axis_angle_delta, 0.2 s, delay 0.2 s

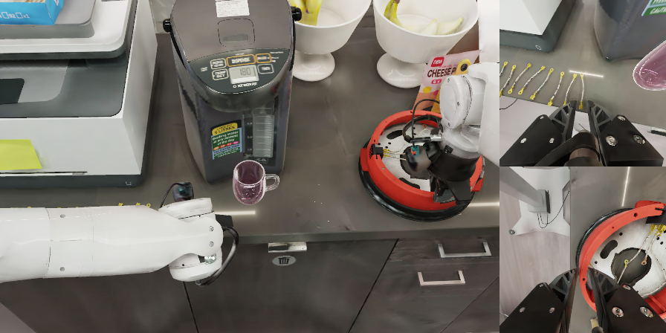R 486 -358 71, 0 -4 -100, 100 3 0, 11. L 464 103 30, 52 10 -85, 18 -98 -1, 17. Camera 17 12 869, 57 -3 -82, -6 -100 0

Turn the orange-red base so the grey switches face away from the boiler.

right position: 0.0 0.0 0.0; rotation: 0.31 0.89 0.32 0.1; gripper: 0.0
left position: 1.0 0.1 -0.4; rotation: -0.71 0.03 -0.70 0.7; gripper: 1.6
